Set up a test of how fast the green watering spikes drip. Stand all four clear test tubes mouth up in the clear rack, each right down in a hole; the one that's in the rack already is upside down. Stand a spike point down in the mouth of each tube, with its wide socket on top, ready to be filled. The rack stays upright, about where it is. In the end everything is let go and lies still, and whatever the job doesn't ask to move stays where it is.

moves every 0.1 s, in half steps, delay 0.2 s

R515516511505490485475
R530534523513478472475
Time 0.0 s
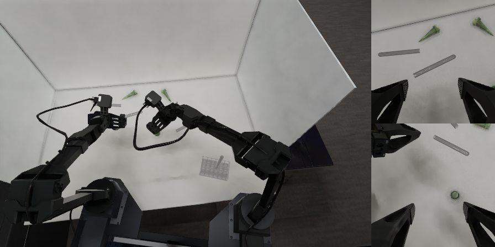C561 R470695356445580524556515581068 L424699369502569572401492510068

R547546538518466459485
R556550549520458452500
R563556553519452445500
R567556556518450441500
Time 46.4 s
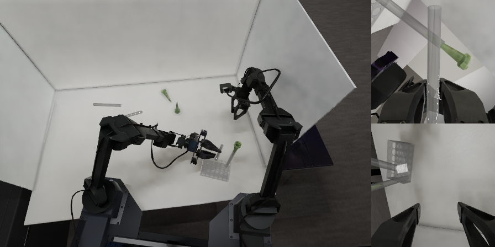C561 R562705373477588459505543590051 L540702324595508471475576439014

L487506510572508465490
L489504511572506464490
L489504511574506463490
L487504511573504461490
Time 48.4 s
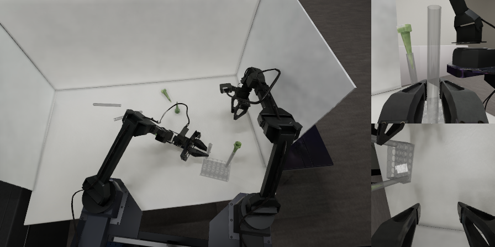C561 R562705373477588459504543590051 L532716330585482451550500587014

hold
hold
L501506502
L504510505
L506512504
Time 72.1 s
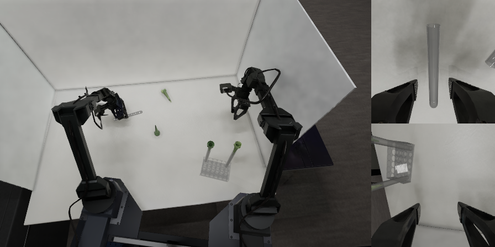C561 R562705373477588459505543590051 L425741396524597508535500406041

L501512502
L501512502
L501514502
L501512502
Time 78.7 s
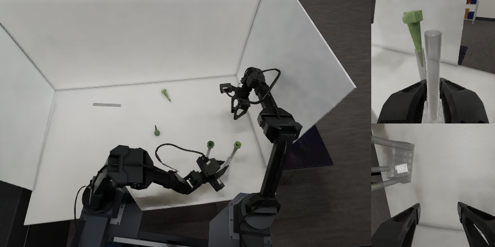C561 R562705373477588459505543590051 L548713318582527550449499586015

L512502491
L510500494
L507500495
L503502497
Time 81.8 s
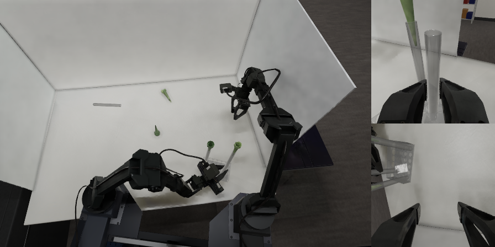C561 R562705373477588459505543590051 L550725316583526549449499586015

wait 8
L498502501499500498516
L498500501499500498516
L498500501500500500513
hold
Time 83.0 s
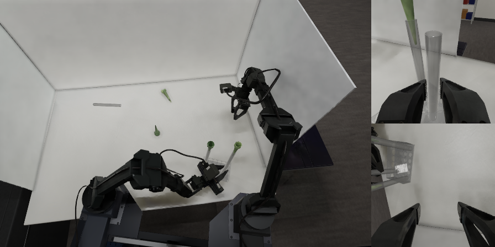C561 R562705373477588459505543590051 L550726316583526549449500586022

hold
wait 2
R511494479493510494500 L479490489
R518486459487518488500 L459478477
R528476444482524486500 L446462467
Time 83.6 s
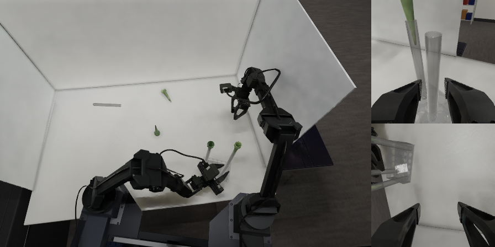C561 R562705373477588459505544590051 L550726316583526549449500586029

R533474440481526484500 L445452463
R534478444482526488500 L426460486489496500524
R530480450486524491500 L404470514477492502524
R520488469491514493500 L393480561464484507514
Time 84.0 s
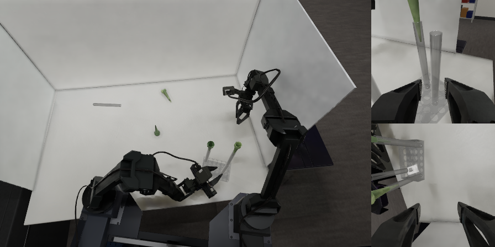C561 R565702364478585453521551583051 L541722312583527549449500586035

R511494485495506498500 L384494599457476510500
R503500492 L390504626455470511500
R503500497 L400508633457466510500
R503500497 L414510638461464511500
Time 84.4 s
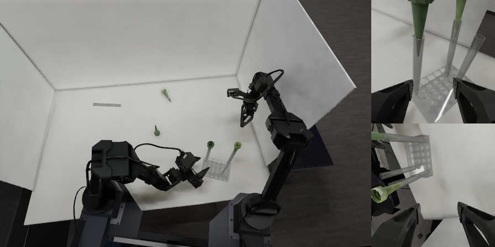C561 R568700359477584450529554579051 L525719320578539549442514580054

R501502497 L423512639463466510500
L439504646466466507500
R503502497 L445500652469464508500
L449498655474462510500
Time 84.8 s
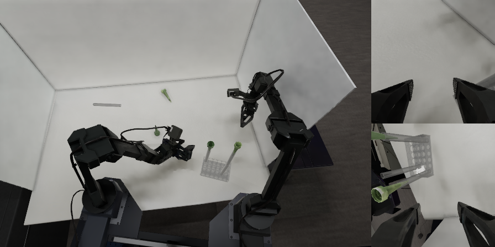C561 R568700359477584450529555579051 L507722348561560553422530555054

L449502657475462512500
L449508655477462513500
L446506658480460514500
L444506659483456517500
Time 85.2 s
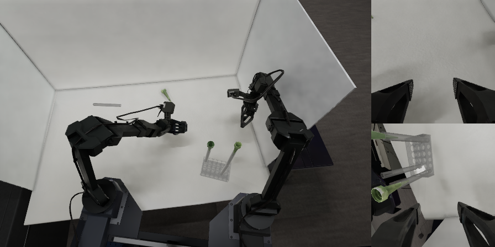C561 R569700359477583450529555578051 L497723374544572554410533529054

L443504662489454521500
L440506661495452526500
L438504659499450524500
L436508660504444522500
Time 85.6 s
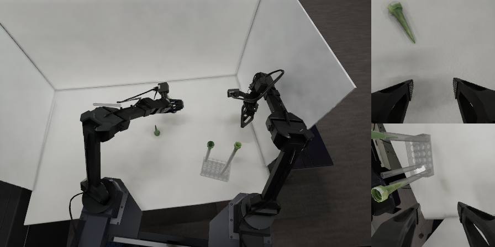C561 R569700359477583450529555578051 L489725398524581553404527501054

L435510658508442521500
L440520639514446518500
L448528621517450515500
L467538580514466509500
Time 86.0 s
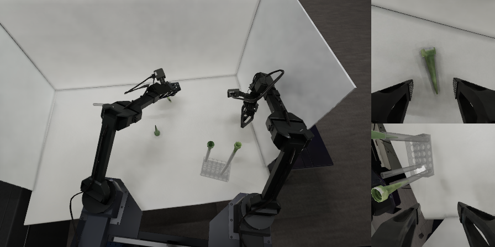C561 R569700359477583450529555578051 L477730427490582556408513464054

L480540548510482505500
L493518526507492502500
L496494519507498502500
L499478515506500500500
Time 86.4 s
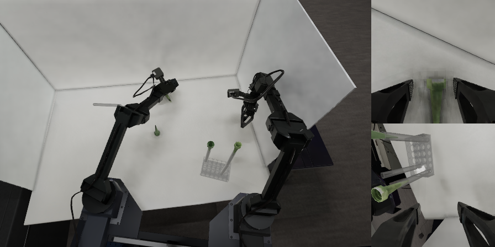C561 R569700359477583450529555578051 L471741438475579556416511447054

L499478513
L501476513
L501476513
L499480509
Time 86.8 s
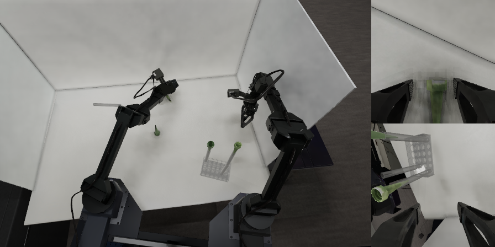C561 R569700359477583450529555578051 L471742439474578557416511447054

L498484507
L498488505
L500488504
L501488504
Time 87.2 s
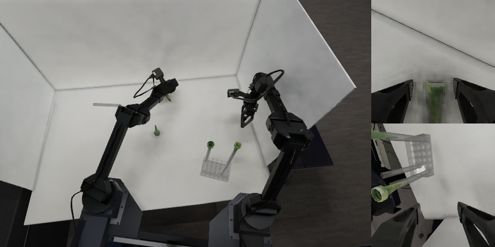C561 R569700359477583450529555578051 L471741440474578557416511447054

L501488504
L501490504
L501490504
L501492502
L501494502
L500496500
L500500500
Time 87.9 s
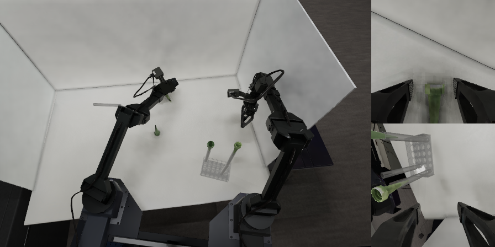C561 R569700359477583450529555578051 L471740440474577558416512447054

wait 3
L500506500
L500512500
L499516498
L501520497
L499528496
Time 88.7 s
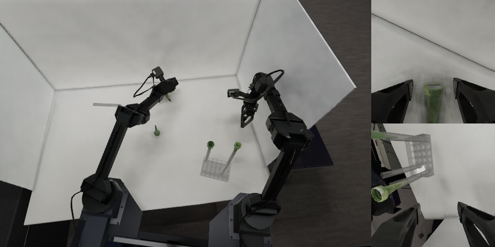C561 R569700359477583450529555578051 L471739441475577559416512447054

L500528496
L500534496
L498540494
L497542493
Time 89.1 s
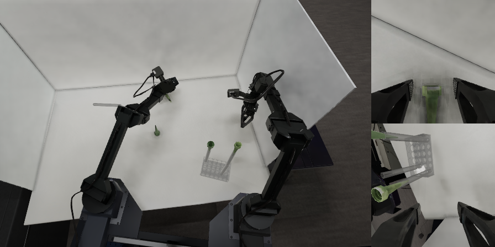C561 R569700359477583450529555578051 L471739441475576560416513448054

L497546493
L497546493
L497546493
L497546493
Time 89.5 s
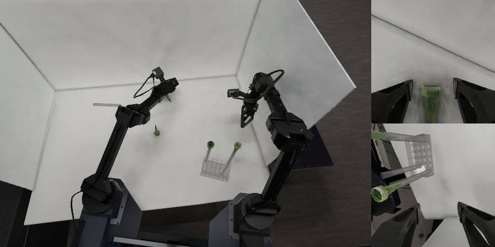C561 R569700359477583450529555578051 L471741441475576560416513448054

L497544493
L497544493
L497546493
L497546493
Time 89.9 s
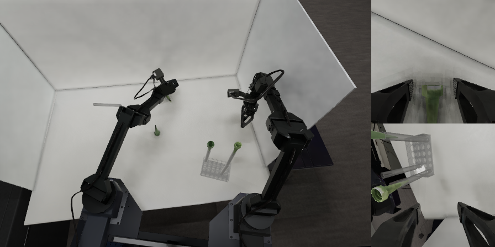C561 R569700359477583450529555578051 L471743442475576560416513448054

L496544491
L496538491
L496534491
L498532490496498501460
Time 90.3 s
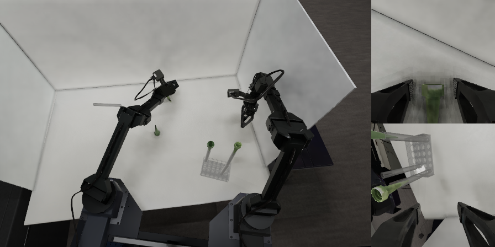C561 R569700359477583450529555578051 L472745442475576560416513448054

L495534491496498501460
L497526493496498501460
L499524492496498501475
L498524490496498501475
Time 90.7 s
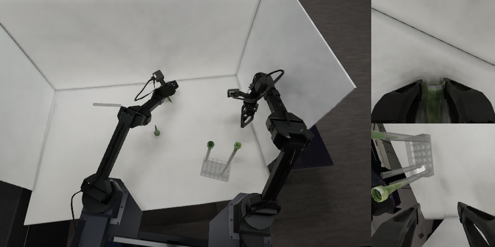C561 R569700359477583450529555578051 L471746442475576560416513448026

L500500500500500500475
L500500500
hold
hold
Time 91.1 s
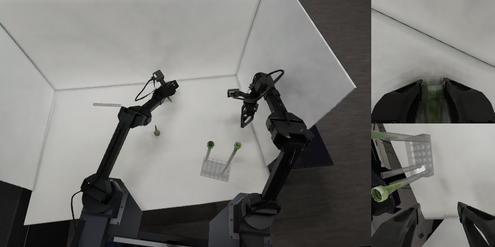C561 R569700359477583450529555578051 L471746442474576560416513447026

L499474498
L501446497
L519412482505502502490
L535382469512502504490
L561364446522506507490
L584364424527510509490
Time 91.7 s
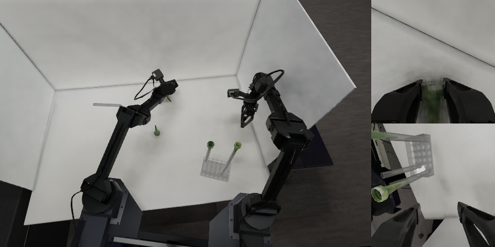C561 R569700359477583450529555578051 L471741440472576559417512446026

L597370408531514509490
L595378401531516509490
L588384399534518506490
L583386399536520505490
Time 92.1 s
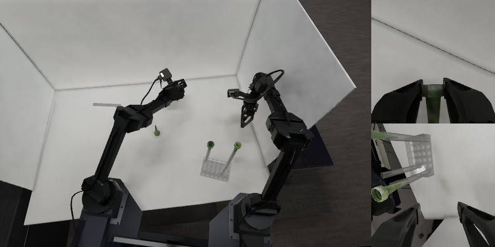C561 R569700359477583450529555578051 L484722427472565571415517451026

L583394393538522504490
L584396390540524504490
L582402386542528503490
L582406386544530502490
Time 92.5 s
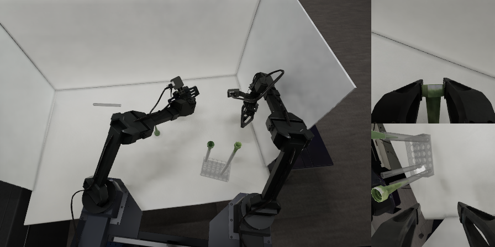C561 R569700359477583450529555578051 L497708412478550583411524462026

L581408383543532500490
L580412379543532500490
L578414375545536500490
L576420374547536499490
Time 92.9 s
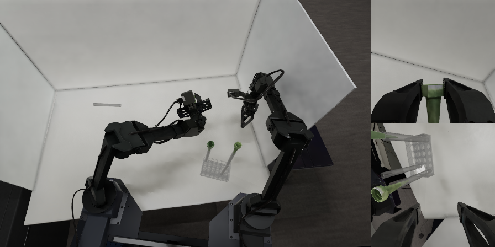C561 R569700359477583450529555578051 L512693393493528596406531484026

L576422370547538499490
L573426367547540499490
L571434363549542500490
L570442359549542500490
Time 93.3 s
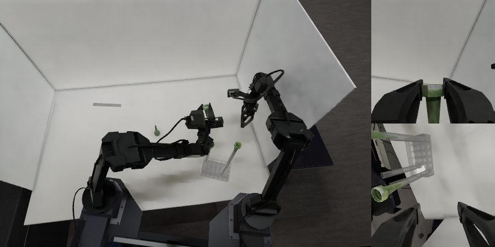C561 R569700359477583450529555578051 L528679369517499599407533517026

L564454355552542501490
L563468349553542503490
L559494348552542508490
L552510353549540509490
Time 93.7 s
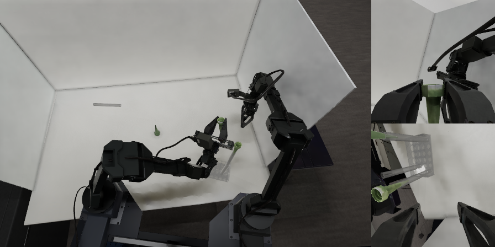C561 R569700359477583450529555578051 L540668346540470586416524548026

L539532375542532507490
L528546397534526506490
L514562437522516507490
L506566466513508506490
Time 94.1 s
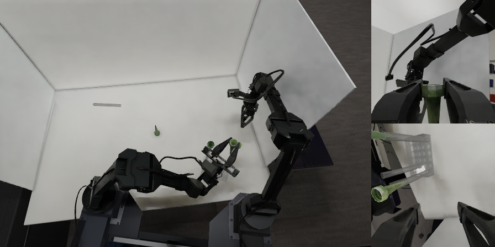C561 R569700359477583450529555578051 L549669323557450565428507569026

L501546485505502502490
L501522491
L499506492
L499502492
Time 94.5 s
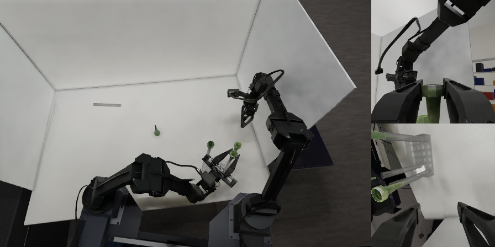C561 R569700359477583450529555578051 L551678318561447558431499572026

L499502492
L499502492
L501504491
L501504497
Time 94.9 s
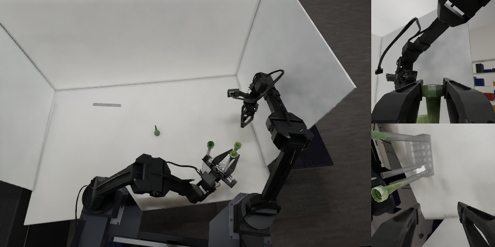C561 R569700359477583450529555578051 L551678318561446558431500572026

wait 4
L498506501
L496512501
L496516501
L496516501
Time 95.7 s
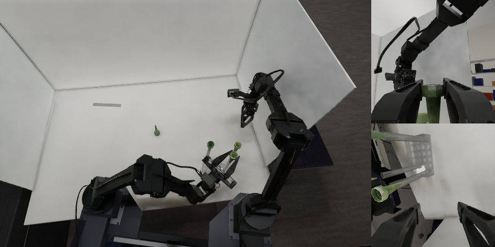C561 R569700359477583450529555578051 L551679317562446558431500573026

L496516501
L496514501
L499514503
L499514503
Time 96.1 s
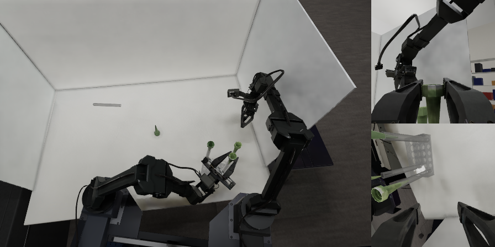C561 R569700359477583450529555578051 L550682317562446558432500573026

L501512502
L500512504
L499512503
L501510502
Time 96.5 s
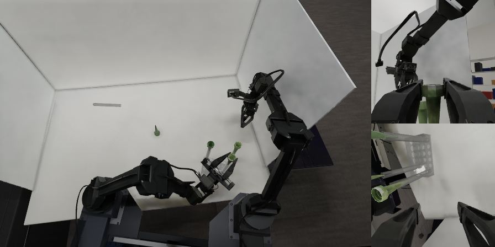C561 R569700359477583450529555578051 L550684317562447558432499573026

L499512503
L499512503
L498512505
L498512505
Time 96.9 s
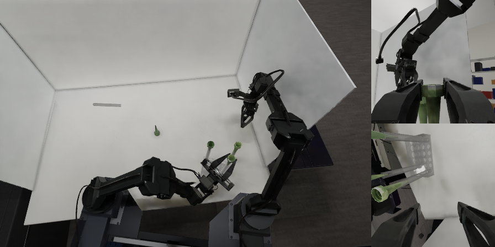C561 R569700359477583450529555578051 L550687317562447558432500573026

L498514505
L498512507
L497510508
L498512507
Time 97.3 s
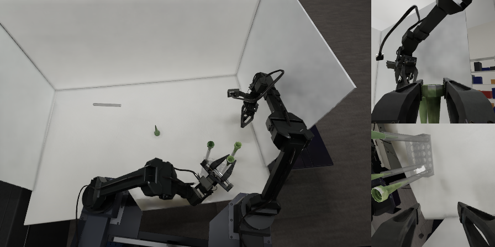C561 R569700359477583450529555578051 L550689317562447557432500573026

L498510507
L497506508
L498502507
L498500507
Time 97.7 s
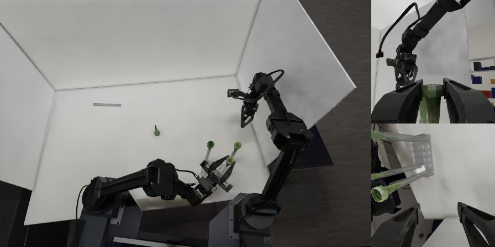C561 R569700359477583450529555578051 L550692316562447557432500573026

L497498510
L498498507
L498500507
L498498507
L500498504
hold
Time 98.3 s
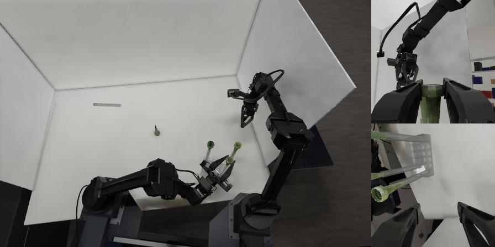C561 R569700359477583450529555578051 L550692317562447557432500573026

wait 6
L500500500500500500517
L500500500500500500517
L500500500500500500514
hold
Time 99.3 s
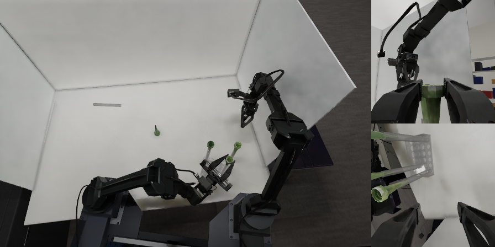C561 R569700359477583450529555578051 L549692317562447558432500573034

hold
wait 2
R480526486498490501500 L486482486
R461554472496480501500 L472464472
R437586454494468502500 L460450462
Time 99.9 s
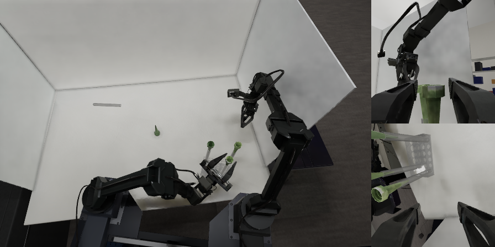C561 R569700358477583449529555578051 L549692317562447558432500573041

R424606442492460501500 L458444454
R423608440493460503500 L447452491493494509500
R431602443493462503500 L434460530485486517500
R446586450494468502500 L413476575473472515500
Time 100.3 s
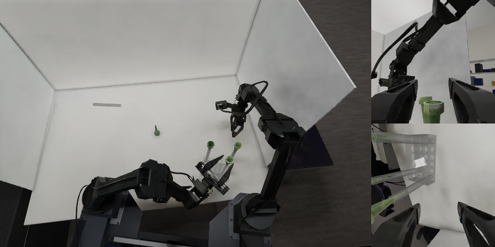C561 R559714351486582445515557581051 L544684313561447558431501573041

R457574455494474502500 L396494603466460511500
R476544471496484501500 L381512619462452506500
R491522482496492501500 L375522619461450500500
R498510490 L371528616463446497500
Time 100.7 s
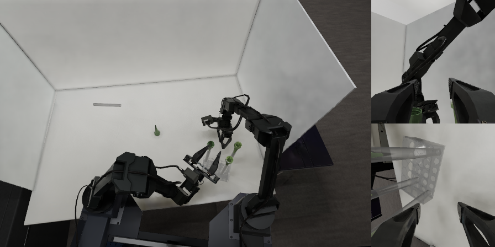C561 R549727344495581441499559581051 L530680325553462576420507559041

R501508491 L370532613464446495500
R501508491 L367536605464444495500
R501508491 L365540604466444494500
R500506494 L364542598467442492500
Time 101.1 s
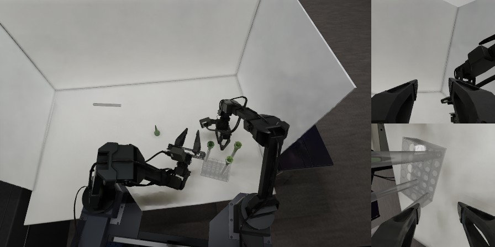C561 R548728343495581441498559581051 L511683343528478593407519532041

R501504497 L363546594467442492500
L363546590466442490500
L365544589468442489500
L365544584468442489500
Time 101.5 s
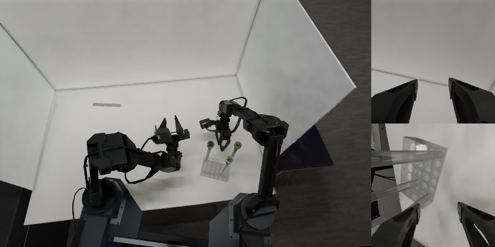C561 R548729343496580440497560580051 L485692364488501599405528488041

L367544582468442489500
L366546580469442486500
L365550578469444486500
L364556574469444486500
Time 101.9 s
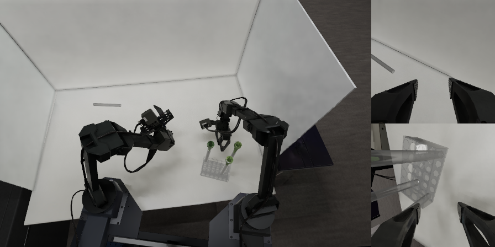C561 R548729342496580440497560580051 L461699379454521586418529450041

L365560572468446484500
L364562570468448484500
L366564569470448484500
L365566567471450481500
